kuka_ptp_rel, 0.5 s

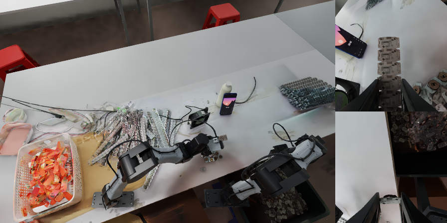R joints -62 94 70 -68 -12 17, 163 -506 111, 17 13 -98, -97 -18 -19, 29. L joints -64 122 73 21 -4 28, 267 -238 96, 45 -76 -46, -87 -25 -44, 30. Camera -88 4 974, 53 0 -85, -1 -100 -1

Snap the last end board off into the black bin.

R: PTP_REL {A1 -8.03, A2 2.16, A3 -1.91, A4 9.75, A5 5.57, A6 -4.97}
R: GRIP(0.0)
L: GRIP(0.0)
